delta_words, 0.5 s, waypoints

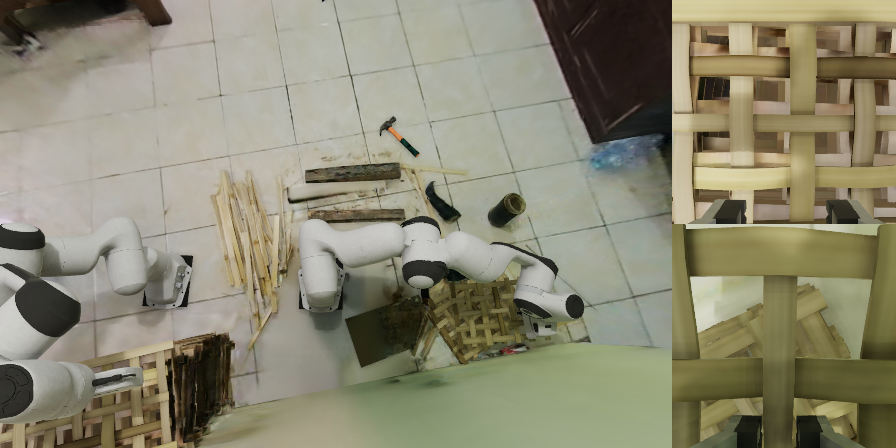R 659 1405 58, -11 99 1, 8 2 -100, 17. L -481 833 -123, -12 98 -14, -96 -14 -22, 40. Camera 1538, 0 97 26, 100 0 0

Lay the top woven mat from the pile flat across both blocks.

R left 66 up 87 away 42 tipnear 1 tipleft 2 close 17 L right 0 tipaway 0 open 2
